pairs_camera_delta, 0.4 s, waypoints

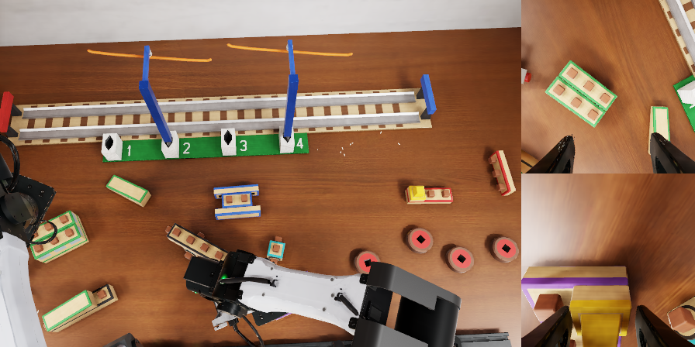R 26 229 839, 25 27 93, -38 -86 35, 41. L -386 59 713, -34 4 94, 37 -91 17, 48. Camera 899, 0 -37 -93

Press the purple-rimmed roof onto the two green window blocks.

R: position x=+0 y=+0 z=+2 rotation rx=-0.1 ry=+0.2 rz=-0.1 grip=-1 | L: position x=+0 y=+0 z=+0 rotation rx=-0.1 ry=+0.1 rz=+0.3 grip=+1
